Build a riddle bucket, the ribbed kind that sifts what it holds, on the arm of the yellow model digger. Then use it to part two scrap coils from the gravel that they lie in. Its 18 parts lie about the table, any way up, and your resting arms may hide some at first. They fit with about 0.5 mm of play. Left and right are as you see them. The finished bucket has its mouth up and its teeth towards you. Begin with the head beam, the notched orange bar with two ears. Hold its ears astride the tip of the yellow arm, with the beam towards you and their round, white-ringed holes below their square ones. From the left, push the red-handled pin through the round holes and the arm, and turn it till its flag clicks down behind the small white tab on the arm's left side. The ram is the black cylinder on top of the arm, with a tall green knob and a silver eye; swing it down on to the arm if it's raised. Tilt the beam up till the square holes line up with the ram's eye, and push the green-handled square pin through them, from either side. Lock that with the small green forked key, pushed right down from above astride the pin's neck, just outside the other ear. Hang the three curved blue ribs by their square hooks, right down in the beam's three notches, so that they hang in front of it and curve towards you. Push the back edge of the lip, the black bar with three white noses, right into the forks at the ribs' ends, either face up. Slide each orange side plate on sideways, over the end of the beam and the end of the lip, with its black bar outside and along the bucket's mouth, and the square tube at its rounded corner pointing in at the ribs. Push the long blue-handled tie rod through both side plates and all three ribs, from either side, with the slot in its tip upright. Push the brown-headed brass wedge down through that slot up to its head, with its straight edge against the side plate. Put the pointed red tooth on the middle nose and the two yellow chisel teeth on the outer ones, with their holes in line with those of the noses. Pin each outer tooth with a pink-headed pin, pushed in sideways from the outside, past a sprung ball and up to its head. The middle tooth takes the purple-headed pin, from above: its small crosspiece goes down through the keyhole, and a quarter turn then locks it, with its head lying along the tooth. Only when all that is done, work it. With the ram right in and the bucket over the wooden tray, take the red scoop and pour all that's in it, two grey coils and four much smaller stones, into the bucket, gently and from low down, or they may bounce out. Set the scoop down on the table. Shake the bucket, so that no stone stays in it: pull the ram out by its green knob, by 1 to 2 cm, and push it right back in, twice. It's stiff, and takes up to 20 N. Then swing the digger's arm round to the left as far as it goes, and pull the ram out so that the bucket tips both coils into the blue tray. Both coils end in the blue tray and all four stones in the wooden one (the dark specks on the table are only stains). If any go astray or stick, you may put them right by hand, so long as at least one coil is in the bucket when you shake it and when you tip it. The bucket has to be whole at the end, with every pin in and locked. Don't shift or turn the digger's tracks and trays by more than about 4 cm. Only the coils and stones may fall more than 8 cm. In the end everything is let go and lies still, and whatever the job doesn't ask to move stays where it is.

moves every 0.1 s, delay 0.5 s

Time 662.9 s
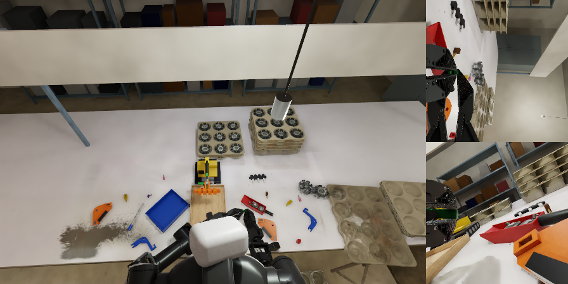C550 R549790364484514598460589481014e595747230 L543787361592498539539496408006e425761280

hold
hold
hold
hold
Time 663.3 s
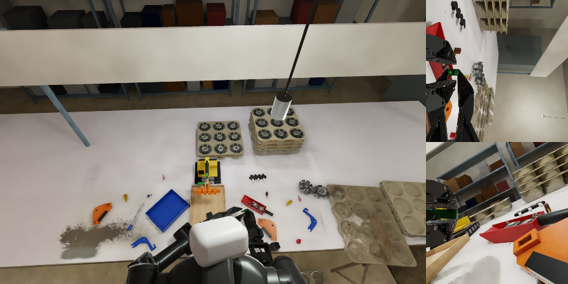C550 R549790364484514598460589480014e595747230 L543787361592498539539496408024e424761280

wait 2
L491501497e492498497
L474501490e477494491
L469502487e473493489
L482503491e484496493
L496499496
L501498498
L501500498
L501500498
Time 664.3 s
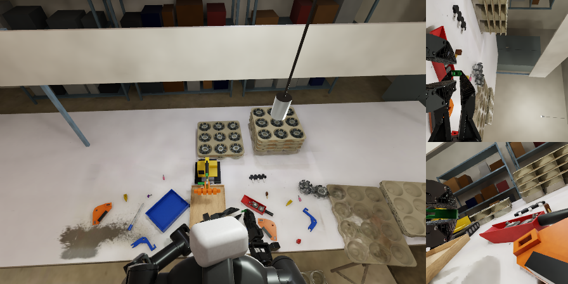C550 R549790364484514598460589480014e595747230 L537787359592498540540496408025e420760278

hold
hold
hold
hold
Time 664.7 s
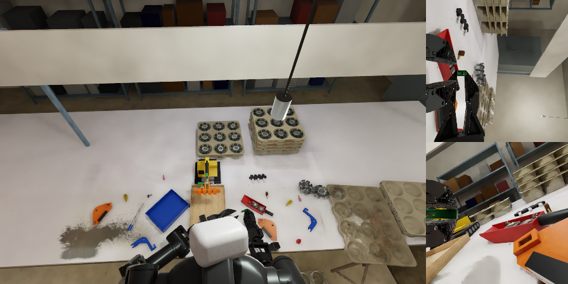C550 R549790364484514598460589480014e595747230 L534787358592498539539496408025e417759277

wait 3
R502496504502500497490e499502502
R505488515508499492490e497507508
R508479527515498486490e495513516
R510473536520497480490e493517523
R508472539521497478490e492518528
R504475537520496478490e491518530
R500481532517496479490e492515529
R500489525512497483490e493511524
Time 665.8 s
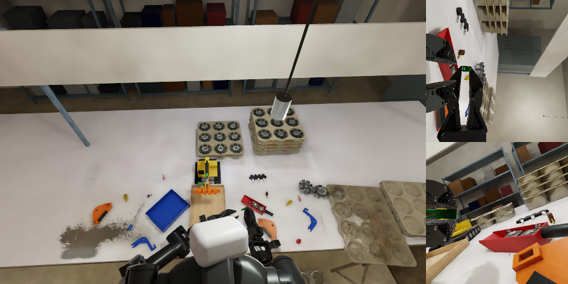C550 R549786368483507598467594488014e594749232 L534787358592498539539496408025e417759276

R499495516507498490490e496507515
R502498507503500496490e498503507
R502500502
hold
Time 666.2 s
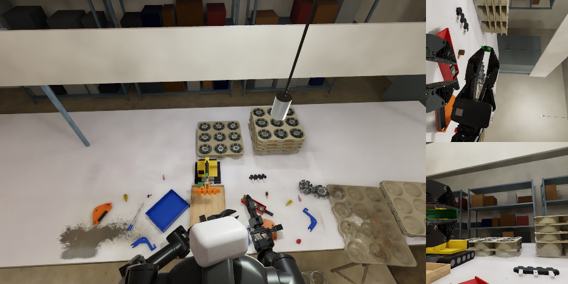C550 R550776382476484596496599515014e591755242 L534787358592498539539496408025e417759276

hold
hold
R497496502502499499490e500501503
R486482507507495497490e499503511
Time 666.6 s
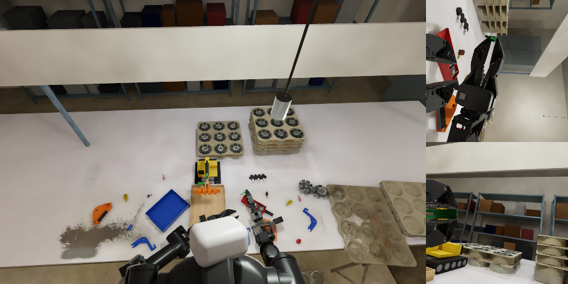C550 R549773387471478593508597525015e589758248 L534787358592498539539496408025e417759276

R470465511514490493490e497506522
R458451514521486490490e495508533
R448446513525482487490e493508543
R442446510526480485490e492507551
R440451506526478483490e491503556
R442460503525477482490e491498559
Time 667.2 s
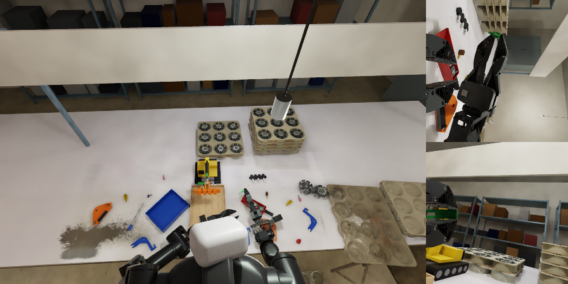C550 R545769388466473590510594532015e589759251 L534787358592498539539496408025e417759276

R450469504522478482490e491493560
R458478504518480481490e491489558
R467484505514482482490e491485553
R477487507511485484490e492483547
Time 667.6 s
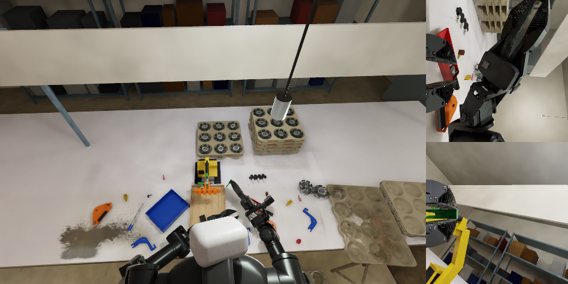C550 R522749391437455563513574566015e586761268 L534787358592498539539496408025e417759276

R486489509508489487490e493483539
R492491507505492490490e495486529
R496494505503495494490e497491517
R499496503e499496508
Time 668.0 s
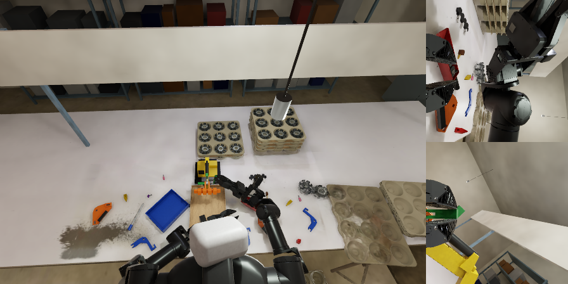C550 R502739390411462526504549587015e581759290 L534787358592498539539496408025e417759276

hold
hold
hold
hold
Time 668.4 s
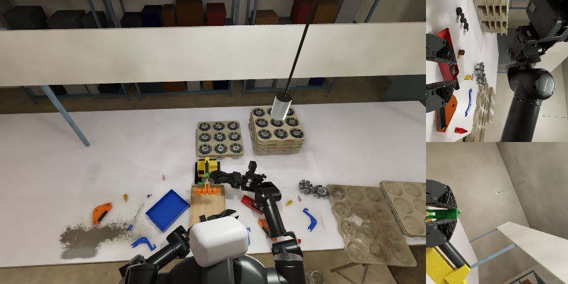C550 R496736392403476508498540592015e579753303 L534787358592498539539496408025e417759276

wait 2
R500502499
R500504499
R500505498499500500490
R500506498
R500505498e508499498
R501505498e509498499
R501506499
